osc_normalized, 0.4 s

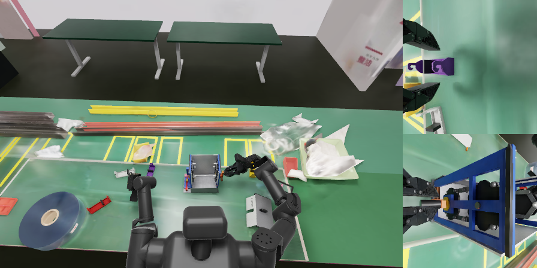R 538 -151 150, -4 71 -71, 100 6 0, 18. L 506 420 58, 50 -2 -86, 6 100 1, 67. Camera -105 0 1324, 64 2 -77, 4 -100 1

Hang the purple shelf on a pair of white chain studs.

[0.000, 0.000, 0.000, 0.000, 0.000, 0.000, 0.82, 0.079, -0.015, -0.130, -0.004, -0.003, 0.000, -0.26]
